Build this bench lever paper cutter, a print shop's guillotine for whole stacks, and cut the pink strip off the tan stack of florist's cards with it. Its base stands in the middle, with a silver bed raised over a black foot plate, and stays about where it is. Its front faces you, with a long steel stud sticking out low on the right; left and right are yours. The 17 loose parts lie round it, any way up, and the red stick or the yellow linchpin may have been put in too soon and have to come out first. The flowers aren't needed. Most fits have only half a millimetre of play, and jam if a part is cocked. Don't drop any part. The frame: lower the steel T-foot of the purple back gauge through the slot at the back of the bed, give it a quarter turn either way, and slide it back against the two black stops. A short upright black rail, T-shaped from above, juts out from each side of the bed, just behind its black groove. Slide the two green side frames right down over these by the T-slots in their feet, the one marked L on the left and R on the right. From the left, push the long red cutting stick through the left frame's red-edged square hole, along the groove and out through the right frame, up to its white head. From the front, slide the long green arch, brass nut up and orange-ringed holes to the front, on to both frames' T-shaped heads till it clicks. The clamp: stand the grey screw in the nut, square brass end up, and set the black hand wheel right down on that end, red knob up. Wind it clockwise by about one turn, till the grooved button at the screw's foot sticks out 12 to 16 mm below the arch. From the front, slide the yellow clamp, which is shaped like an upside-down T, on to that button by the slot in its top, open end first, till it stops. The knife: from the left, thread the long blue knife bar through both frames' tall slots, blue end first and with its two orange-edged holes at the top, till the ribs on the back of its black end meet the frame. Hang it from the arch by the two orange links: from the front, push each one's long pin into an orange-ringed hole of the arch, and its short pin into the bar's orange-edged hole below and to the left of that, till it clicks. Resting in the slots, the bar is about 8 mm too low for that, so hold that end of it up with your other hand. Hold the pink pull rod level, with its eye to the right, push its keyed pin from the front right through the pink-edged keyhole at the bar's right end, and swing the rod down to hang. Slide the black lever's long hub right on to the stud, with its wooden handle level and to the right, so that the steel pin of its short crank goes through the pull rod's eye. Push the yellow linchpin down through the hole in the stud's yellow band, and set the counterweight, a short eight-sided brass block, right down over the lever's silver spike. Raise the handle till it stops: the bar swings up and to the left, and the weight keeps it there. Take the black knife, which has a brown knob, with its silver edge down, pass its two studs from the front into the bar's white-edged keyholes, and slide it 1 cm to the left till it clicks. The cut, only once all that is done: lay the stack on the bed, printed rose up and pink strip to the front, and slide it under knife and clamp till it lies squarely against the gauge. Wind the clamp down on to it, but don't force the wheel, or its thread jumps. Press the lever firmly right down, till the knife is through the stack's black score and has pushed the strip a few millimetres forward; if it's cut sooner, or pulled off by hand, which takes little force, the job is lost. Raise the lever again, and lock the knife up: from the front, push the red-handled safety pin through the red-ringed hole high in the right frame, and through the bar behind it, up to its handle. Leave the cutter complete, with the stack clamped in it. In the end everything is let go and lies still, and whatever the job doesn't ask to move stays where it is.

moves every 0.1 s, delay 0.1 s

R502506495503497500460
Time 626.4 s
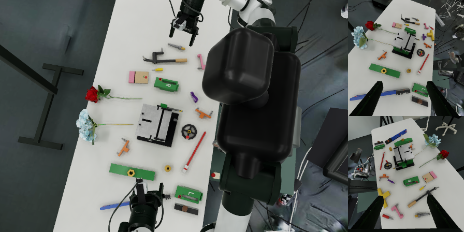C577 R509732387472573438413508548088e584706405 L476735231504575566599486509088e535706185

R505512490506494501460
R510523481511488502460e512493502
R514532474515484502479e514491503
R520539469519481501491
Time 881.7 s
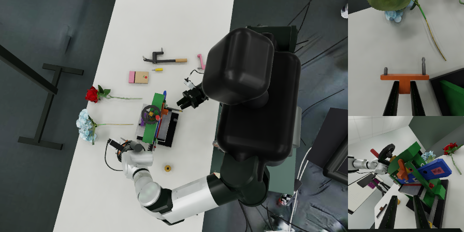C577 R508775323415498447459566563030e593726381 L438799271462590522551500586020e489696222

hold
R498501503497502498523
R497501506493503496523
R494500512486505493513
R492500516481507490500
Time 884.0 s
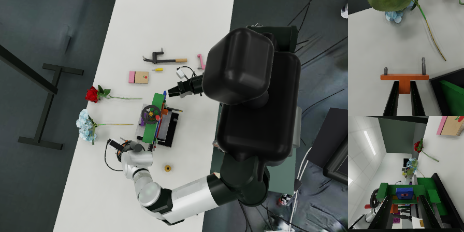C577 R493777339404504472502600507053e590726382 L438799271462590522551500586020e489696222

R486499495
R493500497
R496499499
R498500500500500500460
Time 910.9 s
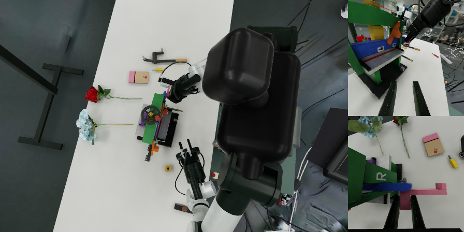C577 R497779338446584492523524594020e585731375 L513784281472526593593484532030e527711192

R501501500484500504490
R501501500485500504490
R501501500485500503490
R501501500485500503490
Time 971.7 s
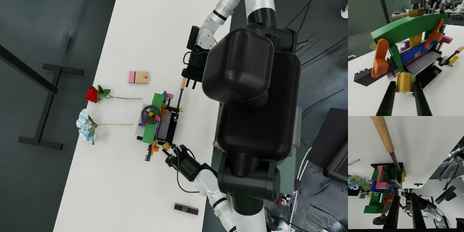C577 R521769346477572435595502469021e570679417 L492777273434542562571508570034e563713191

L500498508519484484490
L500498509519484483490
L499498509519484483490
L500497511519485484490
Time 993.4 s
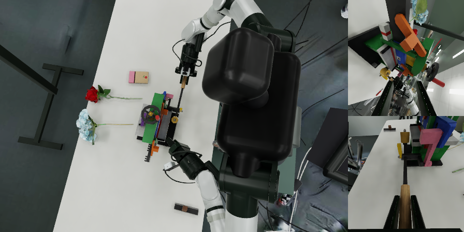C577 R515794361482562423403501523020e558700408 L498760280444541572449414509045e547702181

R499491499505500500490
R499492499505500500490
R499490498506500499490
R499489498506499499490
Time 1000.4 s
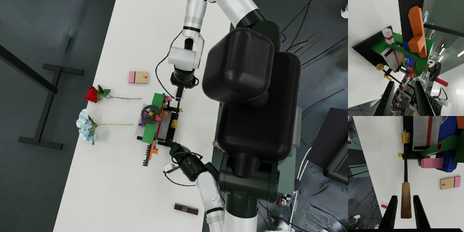C577 R512764347499600491403501523030e532670404 L499762276445546570452414519040e545698180

R482472500496495504500 L513518462474511506500
R470479495493491507500 L515519460472511506500
R454482492489488511500 L515519460472511506500
R444482488486484513500 L515519460473511506500
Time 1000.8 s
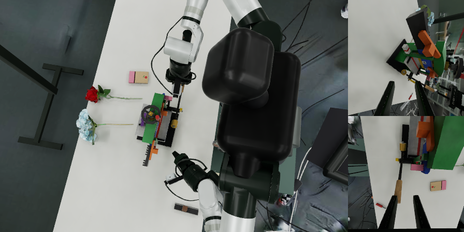C577 R503754345494598483401496512030e535664406 L504769261449566556466425557039e538688176

R448484491487486511500 L514519459472511507500
R457487492489489509500 L515519459472511507500
R471492493492492506500 L515519459473510506500
R481496496495495504500 L515520458472510506500
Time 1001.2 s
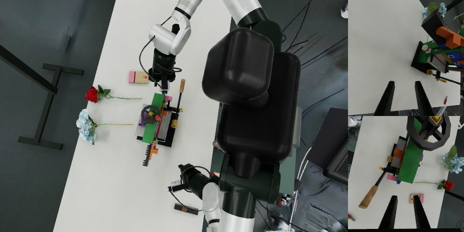C577 R484747341484592464402481493030e535664406 L510777244449579534485453587039e536685175

R491499498498498502500 L515520459472510506500
R498500499 L516520459473510506500
L516520458472510506500
L516520459472511506500
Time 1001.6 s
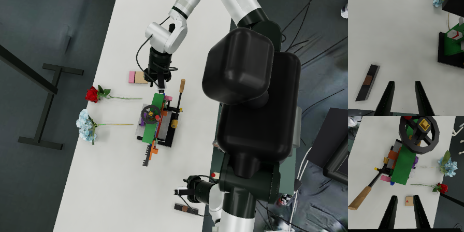C577 R481746341483591461403478491030e534664405 L515785226443582509503492600039e539689176

L516519461473510506500
L516519460473510506500
L514516466477509505500
L511513471481507504500e519515507
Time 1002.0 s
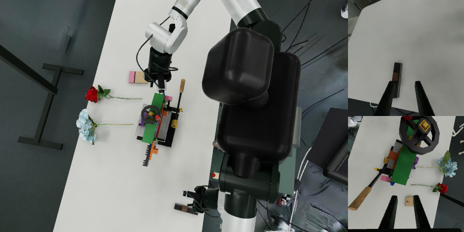C577 R481746340483591461403478491030e534664405 L520793210435575487517531594039e546697179

L508509481487505503500e515511505
L505506486491503503500
L501503494496502502500
L502501498
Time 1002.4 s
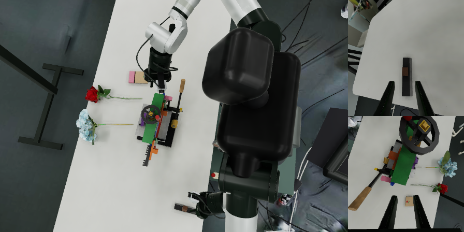C577 R481746340483591461403478491030e534664405 L523796202431569479521547586039e551701181

hold
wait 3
L493507498
L486515496
L478519495
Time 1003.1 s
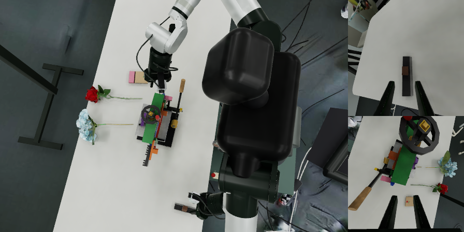C577 R481746340483591461403478491030e534664405 L522798202431569479522548585039e550702181

L476519495
L481514496
L487510498
L494505499
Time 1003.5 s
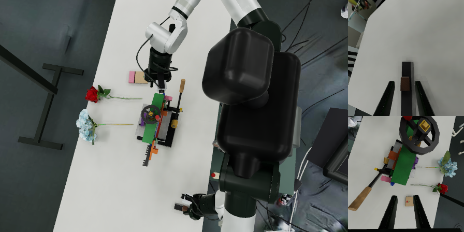C577 R481746340483591461403478491030e534664405 L515805200431569479522548585039e548705183

L496501500
L497500501500500500461
L498500501500500500461
L498500501500500500475
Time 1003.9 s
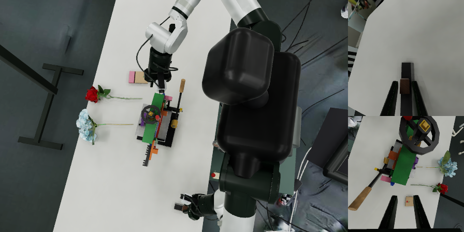C577 R481746340483591461403478491030e534664405 L515806199431569479522548585021e547706184

L498500500500500500484
L498500500500500500483
L498500501500500500483
L498492501
L499485501
L502477500
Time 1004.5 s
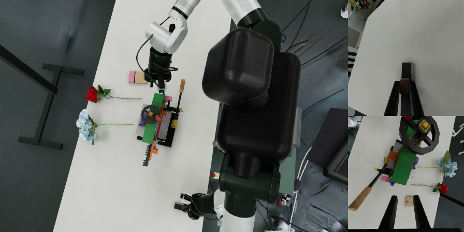C577 R481746340483591461403478491030e534664405 L514804200431569479522548585018e547704183

L506472501
L505476501
L504483501
L502492500
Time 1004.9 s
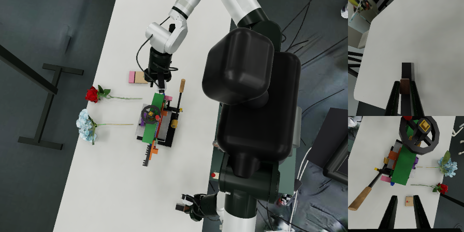C577 R481746340483591461403478491030e534664405 L516794200431569479522548585018e547699179

L501497500
hold
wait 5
L497497504498503503490
L494493509497507505490
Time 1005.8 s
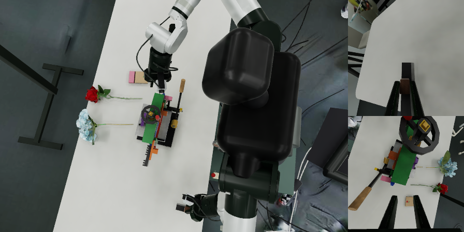C577 R481746340483591461403478491030e534664405 L516793201430568479522549584018e547698179

L490487520495513509490
L485481528492518514490
L482479533491521516490
L481478534491522516490
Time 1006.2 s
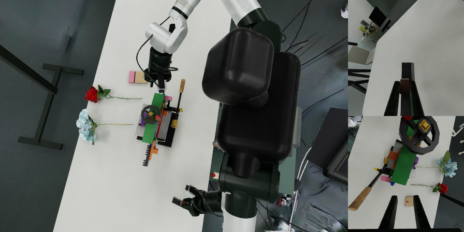C577 R481746340483591461403478491030e534664405 L511786209417555489531561573018e548700180

L481478537490522517490
L481478539490522517490
L483481545491523517490
L483483550491523517490
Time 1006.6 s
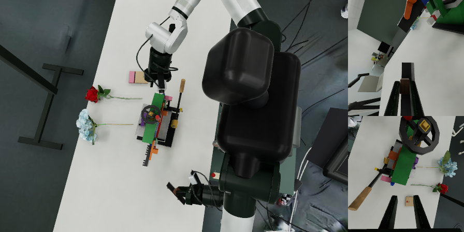C577 R481746340483591461403478491030e534664405 L504776225406533513534579551018e546705183

L486489559491522516490
L487493564491521516490
L490496568492519515490e494524520
L491498568493518514490e494523522
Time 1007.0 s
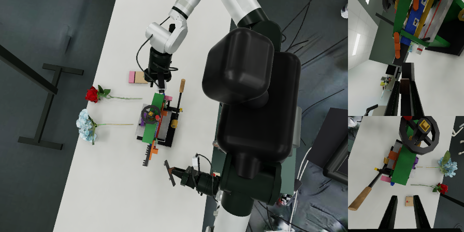C577 R481746340483591461403478491030e534664405 L499772249409515540527592529018e541712189

L491499567494517513490
L490499567493517513490
L492499567493518513490
L493498566493518513490
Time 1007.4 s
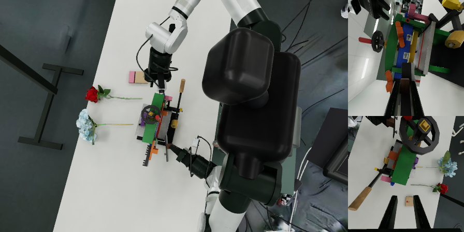C577 R481746340483591461403478491030e534664405 L497772277421504561515598513018e537720198

L493498556494515511490
L494498547496512509490
L496499533497508506490
L497499523498505504490
